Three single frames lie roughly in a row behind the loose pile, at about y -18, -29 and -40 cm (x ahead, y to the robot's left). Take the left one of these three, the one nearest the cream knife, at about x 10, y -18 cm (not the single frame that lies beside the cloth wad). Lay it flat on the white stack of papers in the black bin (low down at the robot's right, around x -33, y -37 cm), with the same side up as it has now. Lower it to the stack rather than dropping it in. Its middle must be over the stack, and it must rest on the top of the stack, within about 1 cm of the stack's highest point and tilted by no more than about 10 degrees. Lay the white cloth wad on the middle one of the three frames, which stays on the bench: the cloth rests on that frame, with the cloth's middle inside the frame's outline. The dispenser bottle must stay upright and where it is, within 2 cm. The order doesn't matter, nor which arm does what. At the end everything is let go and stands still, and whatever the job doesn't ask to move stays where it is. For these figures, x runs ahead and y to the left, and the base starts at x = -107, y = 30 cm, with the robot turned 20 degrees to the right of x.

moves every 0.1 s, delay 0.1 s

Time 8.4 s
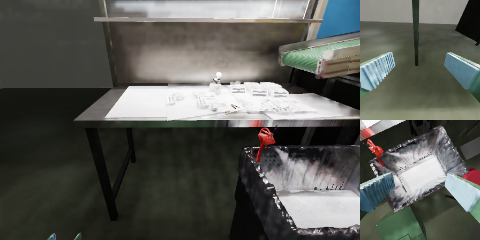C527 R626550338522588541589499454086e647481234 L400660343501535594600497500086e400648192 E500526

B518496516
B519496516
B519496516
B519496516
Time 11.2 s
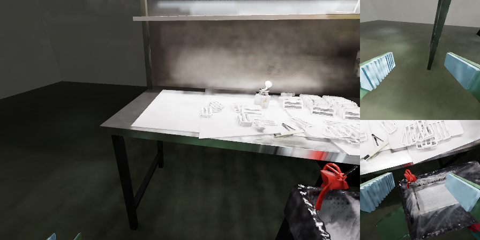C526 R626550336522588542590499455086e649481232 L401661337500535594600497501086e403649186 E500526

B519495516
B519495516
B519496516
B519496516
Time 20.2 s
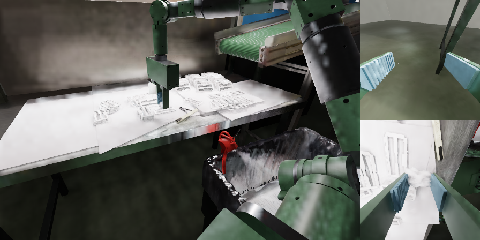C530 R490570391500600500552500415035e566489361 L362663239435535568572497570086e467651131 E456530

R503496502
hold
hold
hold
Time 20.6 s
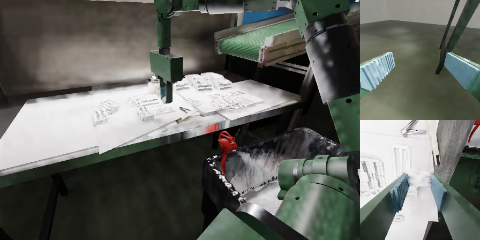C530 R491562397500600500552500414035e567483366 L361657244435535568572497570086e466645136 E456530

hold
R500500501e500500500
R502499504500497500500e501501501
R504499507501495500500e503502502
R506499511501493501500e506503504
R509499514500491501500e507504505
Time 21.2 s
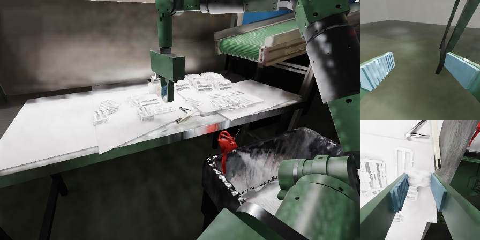C530 R492561400499600501557501418035e568483366 L361657244435535568572497570086e466645136 E456530

R512499518500490501500e508505506
R514499520501488500500e510506507
R516499522501487500500e511507508
R518499524501486501500e513508508
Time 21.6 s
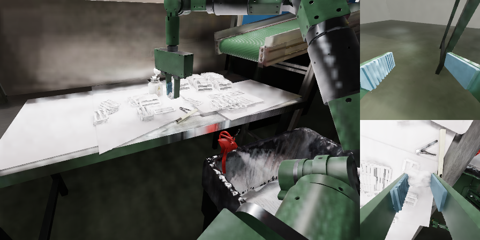C530 R497561407499600501570502429035e572485369 L361657244435535568572497570086e466645136 E456530

R521500525501484501500e514508508
R523501525501484500500e513509508
R524501526501484500500e514510508
R526502527500483500500e514511508
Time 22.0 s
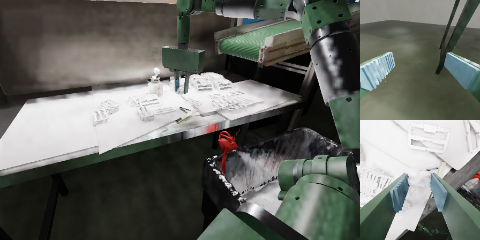C530 R506560418497600502586503449035e578489372 L361657244435535568572497570086e466645136 E456530

R528503526500483500500e515511508
R529504525501483500500e516511507
R530504524501483499500e515511507
R532505523500483499500e515511507
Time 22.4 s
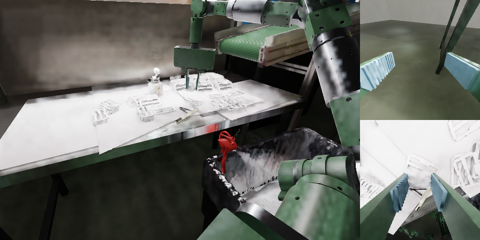C530 R518561429497600503597503474035e584493375 L361657244435535568572497570086e466645136 E456530

R532506522500484499500e515511506
R532506520500485499500e515511505
R531507518499485499500e514511505
R528507516499486499500e513510504
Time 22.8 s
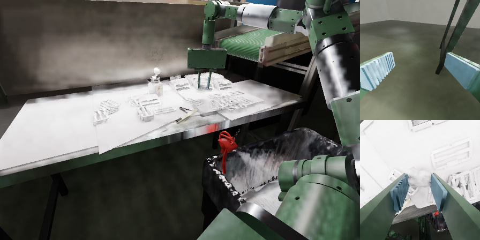C530 R531563438498600502600502500035e590497378 L361657244435535568572497570086e466645136 E456530

R527507513500488499500e512509503
R525507512500489500500e512508502
R523506510499490500500e510508503
R519505508499492499500e507507503
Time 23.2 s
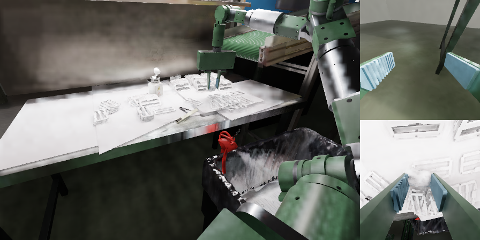C530 R542566444499600501598501519035e595501379 L361657244435535568572497570086e466645136 E456530

R516505506499494499500e506505502
R511504504500495500500e505504501
R506502503e503502500
R503500501e500501500
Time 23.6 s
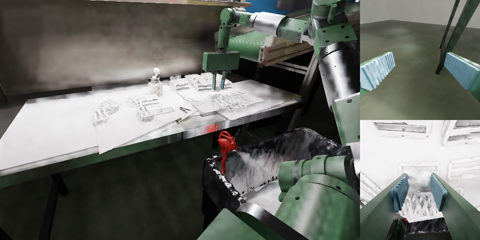C530 R548568446500600500596500527035e597503380 L361657244435535568572497570086e466645136 E456530

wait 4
R500503500
R499506500
R499506500
R500506500
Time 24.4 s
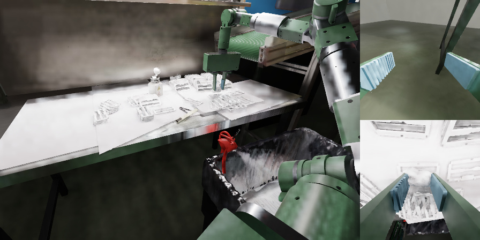C530 R548569446500600501596500528035e598503380 L361657244435535568572497570086e466645136 E456530

R500505500
R500505500
R500503500
R500503500
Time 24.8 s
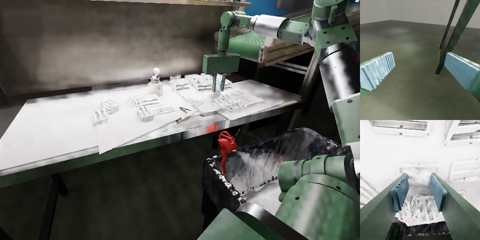C530 R548571446500600501596500528035e598504380 L361657244435535568572497570086e466645136 E456530

R499504500499500500500
R499505500
R500505500
R500505500
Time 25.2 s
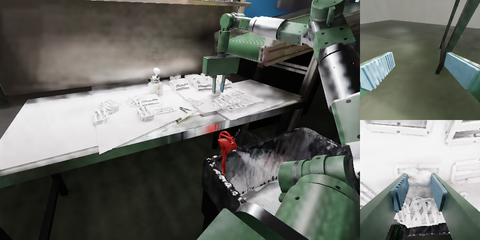C530 R548572446500600500596500528035e598505381 L361657244435535568572497570086e466645136 E456530

R499505500
R499505500
R500504500
hold
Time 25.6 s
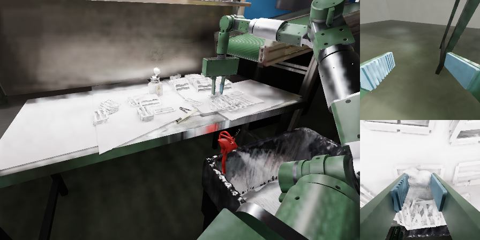C530 R548574446500600500596500528035e598505381 L361657244435535568572497570086e466645136 E456530

hold
hold
hold
R500500500500500499530
R500500500500500499530
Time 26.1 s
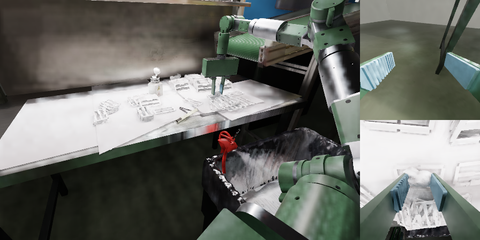C530 R548574447500600500596500528041e598505381 L361657244435535568572497570086e466645136 E456530

R500501500500500500516
hold
hold
hold
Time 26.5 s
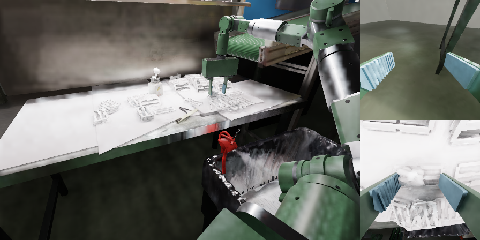C530 R548574447500600500596500528064e598505381 L361657244435535568572497570086e466645136 E456530

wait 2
R500488500
R500477500
R496474498
R492473496
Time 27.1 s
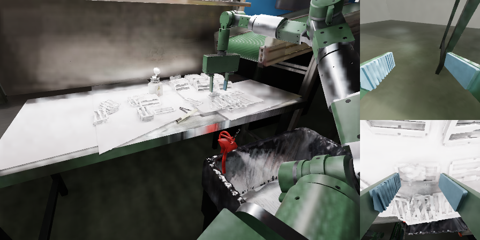C530 R548569446501600500596499527064e597503381 L361657244435535568572497570086e466645136 E456530

R495485498
R498496500
hold
hold
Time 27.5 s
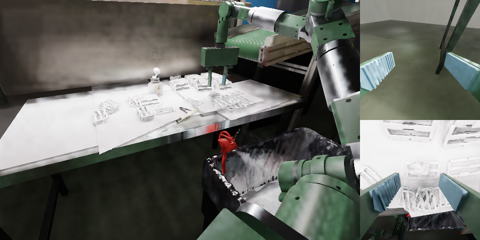C530 R546563445500600500596500528064e593501380 L361657244435535568572497570086e466645136 E456530

R481504492500490500500e494499501
R442513471500467500500e482497502
R416520452500452500500e474496503
R434517457500462501500e478497502
R471508479500483500500e491499501
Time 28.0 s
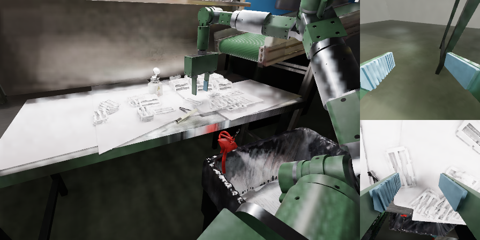C530 R522569432500600500572500570064e587500381 L361657244435535568572497570086e466645136 E456530

R495502496
hold
hold
hold
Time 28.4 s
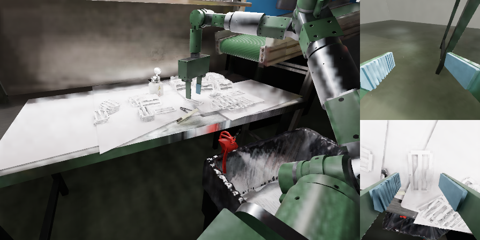C530 R519576424500600500565500576064e586506376 L362663239435535568572497570086e467651131 E456530

R501502500
R501504500
R500504500
R500504500
R500503500
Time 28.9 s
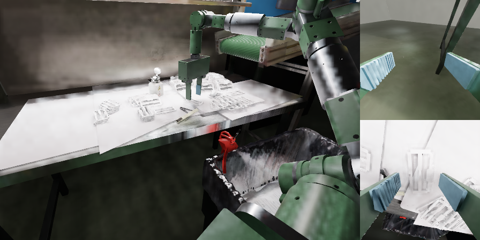C530 R519577424500600500565500576064e586506376 L362663239435535568572497570086e467651131 E456530

R500503500
R500504500
R500505500500501501500
R501505501
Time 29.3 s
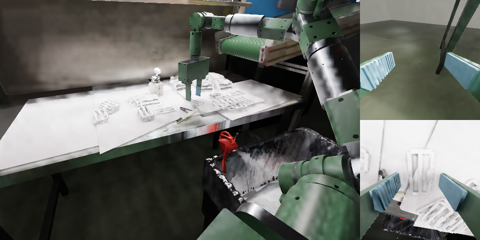C530 R519578424500600500565500576064e587506376 L362663239435535568572497570086e467651131 E456530

R501503501
R500503500
R500504500
R500504500
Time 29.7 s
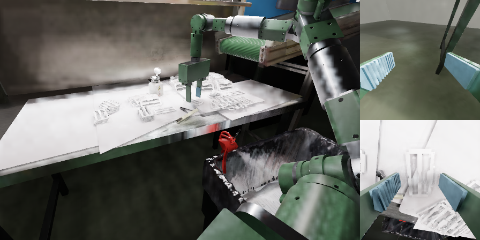C530 R519579424499600500566500575064e588507377 L362663239435535568572497570086e467651131 E456530

R500504500
R500503500
R500504500
R500504500
